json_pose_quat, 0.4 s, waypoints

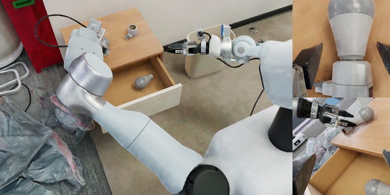R 576 -40 542, 52 84 -13, 67 -50 -54, 80. L 757 207 483, 57 -29 -77, -65 -73 -20, 63. Camera -124 414 1393, 51 -25 -82, -44 -90 1
{"right": {"position": [0.576, -0.040, 0.542], "rotation": [0.472, -0.734, -0.164, -0.461], "gripper": 0.080}, "left": {"position": [0.757, 0.207, 0.483], "rotation": [0.024, 0.868, -0.364, 0.339], "gripper": 0.063}}

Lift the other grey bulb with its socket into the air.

{"right": {"position": [0.576, -0.040, 0.543]}, "left": {"position": [0.764, 0.202, 0.472], "rotation": [0.026, 0.867, -0.364, 0.339], "gripper": 0.062}}
